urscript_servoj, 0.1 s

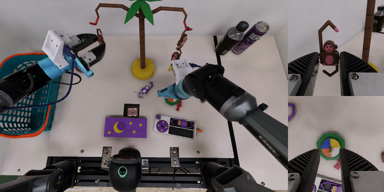R joints 26 93 -61 -4 53 21, 297 -149 74, 18 3 -98, 17 -99 0, 31. L joints 2 96 -50 71 -51 -39, 436 134 206, 69 -70 -21, -73 -67 -15, 30. Camera 140 -27 583, 28 1 -96, 1 -100 -1
servoj([0.4545, 1.6165, -1.0574, -0.0670, 0.9172, 0.3599]) # right
rq_move(172) # right
servoj([0.0331, 1.6682, -0.8643, 1.2346, -0.8898, -0.6763]) # left
rq_move(173) # left

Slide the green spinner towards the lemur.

servoj([0.4539, 1.6242, -1.0562, -0.0608, 0.9202, 0.3539]) # right
rq_move(173) # right
servoj([0.1467, 1.6701, -0.9627, 1.3183, -1.1043, -0.9211]) # left
rq_move(184) # left
